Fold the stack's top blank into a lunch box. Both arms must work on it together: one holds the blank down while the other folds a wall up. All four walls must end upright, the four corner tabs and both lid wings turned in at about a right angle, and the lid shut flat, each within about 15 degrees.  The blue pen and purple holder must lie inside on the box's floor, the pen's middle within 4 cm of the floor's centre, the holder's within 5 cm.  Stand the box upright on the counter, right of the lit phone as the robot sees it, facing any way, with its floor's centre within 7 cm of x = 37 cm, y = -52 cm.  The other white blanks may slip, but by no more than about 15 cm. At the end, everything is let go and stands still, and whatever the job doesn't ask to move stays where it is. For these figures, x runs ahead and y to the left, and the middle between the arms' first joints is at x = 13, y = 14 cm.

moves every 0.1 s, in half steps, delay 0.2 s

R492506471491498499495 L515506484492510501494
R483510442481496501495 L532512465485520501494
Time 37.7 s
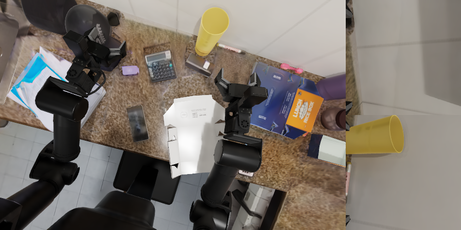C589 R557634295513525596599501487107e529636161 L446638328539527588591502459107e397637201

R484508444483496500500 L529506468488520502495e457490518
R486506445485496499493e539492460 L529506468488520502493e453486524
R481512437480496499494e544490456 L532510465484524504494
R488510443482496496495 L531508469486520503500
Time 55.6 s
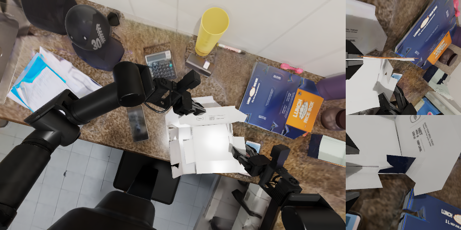C589 R570665216468583546595531510056e576586117 L530653254581551470501447415003e411618241

R464486500
R464496500
R488498473
R514496444
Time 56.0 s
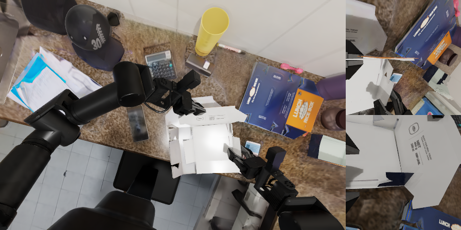C589 R564662215469583547595530510056e573588114 L530653254581551470501447415003e411618241

R528496437
R528500437
R531502433
R529504440
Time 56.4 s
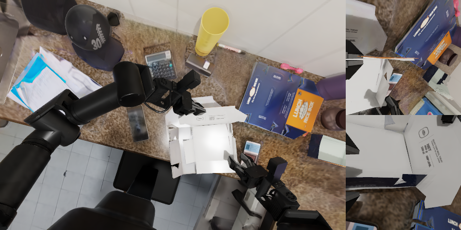C589 R566661206468582547595531510056e568586107 L530653254581551470501447415003e411618241

R546512462
R565520480
R560520489
R535534496
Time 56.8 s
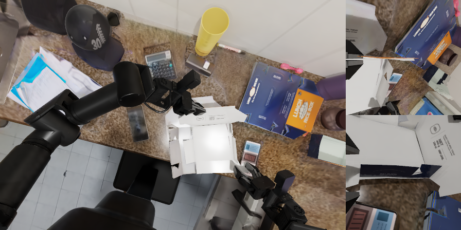C589 R573662197468582547595531510056e564582101 L530653254581551470501447415003e411618241

R519550499
R485526499
R458492496e477510483
R452468498e472506476
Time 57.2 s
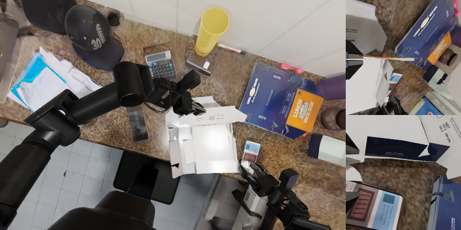C589 R579669196469583547595530510056e566583103 L530653254581551470501447415003e411618241

R466462500
R470466498
R464474496
R458490496
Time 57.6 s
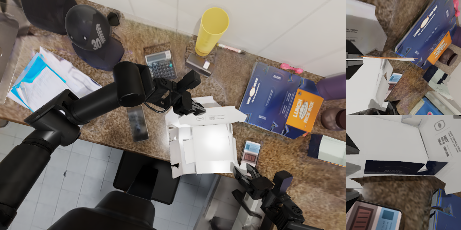C589 R571664195468583547595531510056e562583100 L530653254581551470501447415003e411618241

R456500497
R475504467
R498504437
R512506428
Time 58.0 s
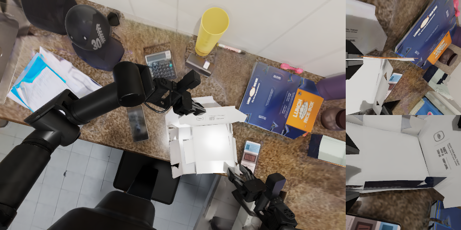C589 R564661194469583547595530510056e558583097 L530653254581551470501447415003e411618241

R496526442
R478548453
R473542467
R484544487
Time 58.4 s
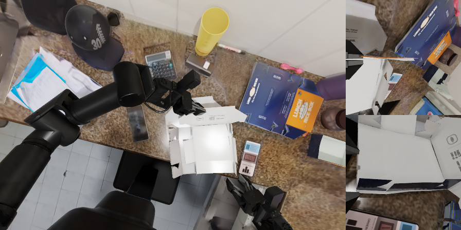C589 R563664183469583547595529511056e551578091 L530653254581551470501447415003e411618241

R494554502
R494536519e507534514
R495508532e510532516
R493476534
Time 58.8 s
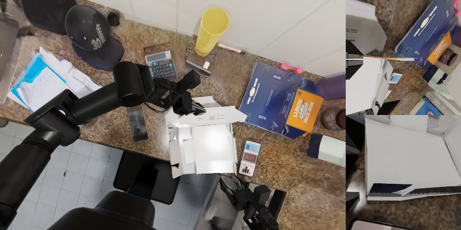C589 R560674180469583546595531509056e550580091 L530653254581551470501447415003e411618241

R487458528
R482452538
R477456547
R476468558
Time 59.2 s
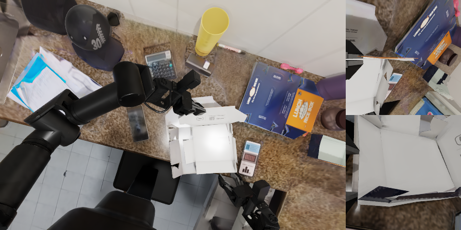C589 R557670186468583546595531509056e551583093 L530653254581551470501447415003e411618241

R481482558
R487492541
R492456507507500485500
R492420479511502471500
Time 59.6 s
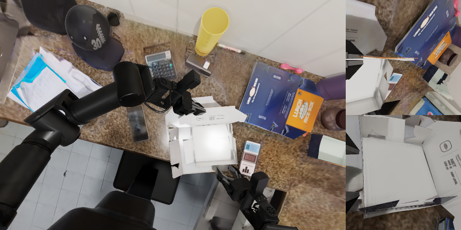C589 R553665195469583546595531509056e553587095 L530653254581551470501447415003e411618241

R494442479508502480500
R500484487502500493500
hold
hold
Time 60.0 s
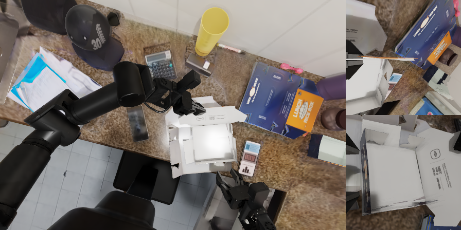C589 R552655194479584551598518510056e546584090 L530653254581551470501447415003e411618241

hold
hold
R492502531503500490500
R483506559506502483500
R471504577508500480500
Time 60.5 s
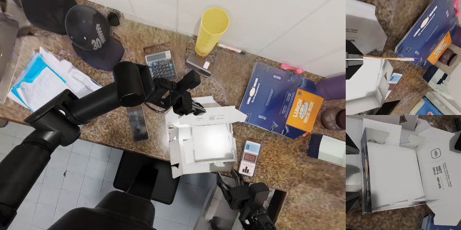C589 R552655194482584551598516509056e547585091 L530653254581551470501447415003e411618241

R480500550505498490500
R486510550507496489500
R495532555505500483500 Le493490511
R487540562505498483500e538544556 Le493488511
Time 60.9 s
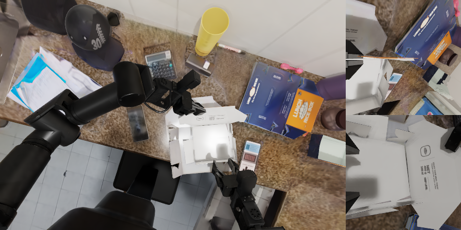C589 R549656205492584554600504509056e551595098 L530653254581551470501447415003e411618241

R492546560505498485500e537534555 L498502505
R498554552503498486500
R499558549502498487500
R496534531502498493500
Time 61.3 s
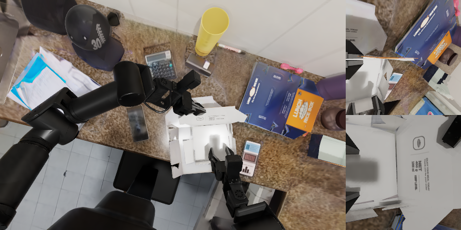C589 R549664216502582557599491509056e557602107 L530653254581551470501447415003e410617243

R498526518
R503530509
R504528505 Le493490511
R503520501 Le493488511
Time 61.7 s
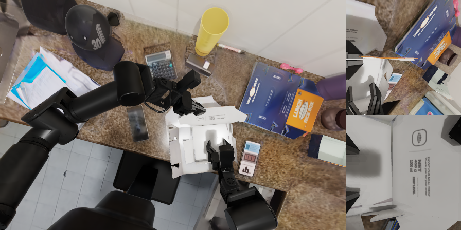C589 R549672222506581558599487509056e559606113 L530653255581551470501447415003e410616243

R503510501 L497476491509500501498
R500506500 L496450478513498502498
L496436461515498501498
L497436452515498499498
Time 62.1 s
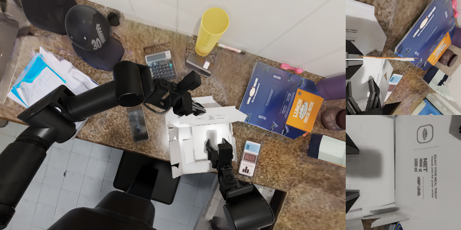C589 R549675222505581558599487509056e560607114 L529650254580553473503451413003e409615244

L499458462510500498498
L502468454508502499498
L504468441513500500498
L504472447508502499498
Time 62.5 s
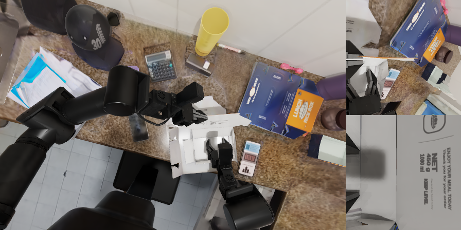C589 R549675223505581558599487509056e560607114 L529641247580556480505460408003e407617243

L504482447506502498498e499502498
L505486449508500499498e501502497
L503490450506502500498
L503496461503502501498
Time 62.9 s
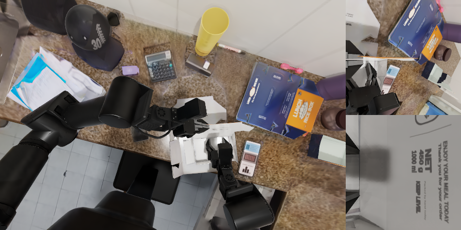C589 R549675223505581558599487509056e560607114 L529637239580558486506468406003e408618241

L502500471
L502500476
L500502483498502501518e493490511
L500502487498502501518e491490512
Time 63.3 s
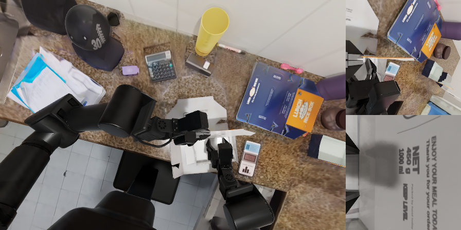C589 R549675222505581558599487509056e560607114 L530635234580558488507471405003e409619240

L498504494500502500514
L499502496
L498502494
L500500494
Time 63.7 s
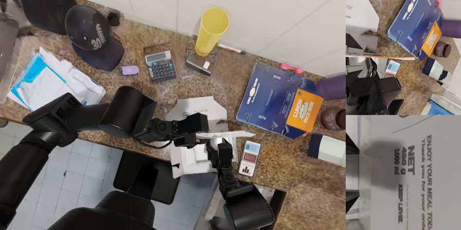C589 R549675222505581558599487509056e560607114 L530636233580558487506471405019e409619241

hold
L479480506
L456462514
L446452526
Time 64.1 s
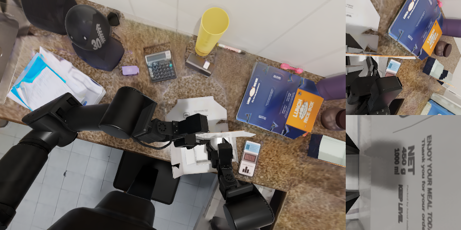C589 R549675222505581558599487509056e560607114 L529635232580558486505470405019e408618241

L441476502505500509500
L439500478507504519500
L451520454506506523500
L463532452509504524500
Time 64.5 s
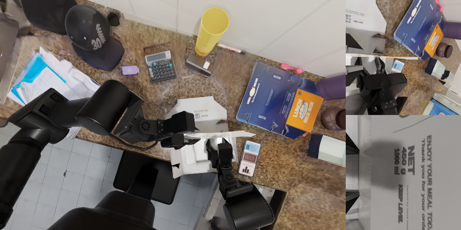C589 R549675222505581558599487509056e560607114 L520629234579560487506471405019e402616243

L469538443506508523500e507480519
L469540445506508523493e509474524
L468546454510506526493
L473540456508506523495
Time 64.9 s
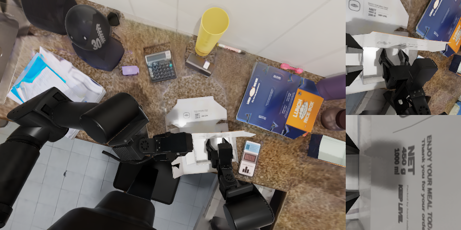C589 R549675222505581558599487509056e560607114 L510636222565575487507477403018e404614245

L486546462505504513495
L495560468500502506500
L493566464
L497570467
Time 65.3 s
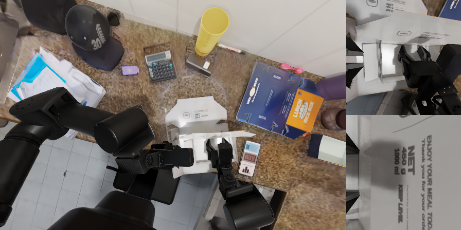C589 R549675222505581558599487509056e560607114 L506645215555583490507483402010e406613246

L500572470e488526473
L499574473e489522476
L501576478499500503492
L501576480499500503492
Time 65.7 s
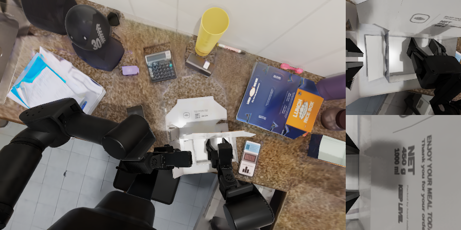C589 R549675222505581558599487509056e560607114 L506658210555583489507483402008e404619240

L501548485
L502544489
L509554497
L528524496
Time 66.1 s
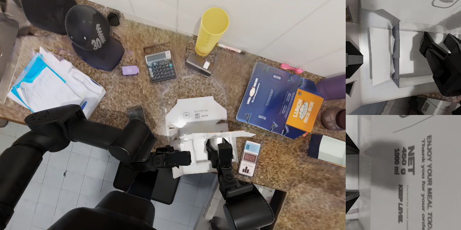C589 R549675222505581558599487509056e560607114 L507670208554584489507483402000e403622236

L549482499
L553468504
R500476487 L548478508
R498454477 L543490506
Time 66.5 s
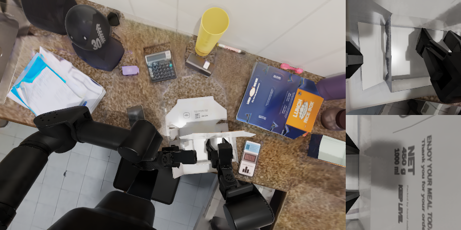C589 R549675222505581558599487509056e560607114 L513673207553584488507482402000e408623235

R499460485 L529494504
R500460483 L487458500
R497450475 L450424497
R499462485 L467444502
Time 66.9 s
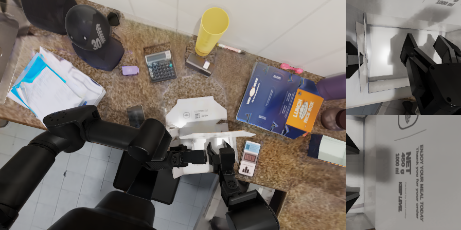C589 R549669220505582557599487510056e559605111 L520671208554584489507482402000e415622236

R501486496 L491484503
hold
hold
hold
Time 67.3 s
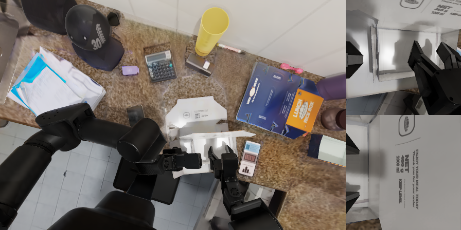C589 R549663217506582557599486510056e558602108 L514661207554584488507482402000e412621237

R498496501
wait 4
R504490494 L471494496502490499500
R509480488 L442490493504478501500
R512478485 L428490484503476501500
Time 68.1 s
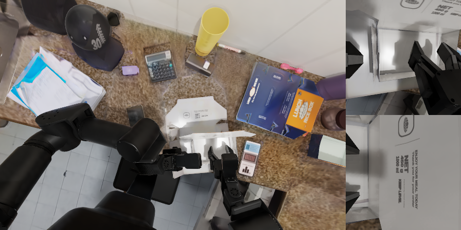C589 R549663216505581558599487510056e558602107 L513661208554584490508483402000e410622236

R512478485 L428492484501480502500
R512478485 L426492489500484500500
R514476486 L425492493500484500500
R510486492e508480493 L452496496501488502500
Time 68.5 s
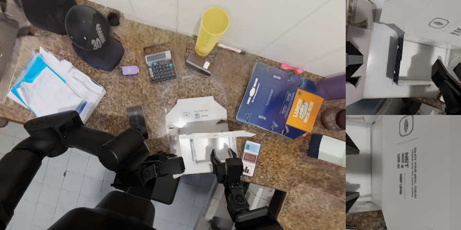C589 R550658214505581558599487510056e557599105 L499659206554584501523486404000e398625231

R514488497e514480497 L453498500501488502514
R521486499 L441498507502486499506
R527484499 L427500510503484501500
R522488501500496500500 L426502512501482502500
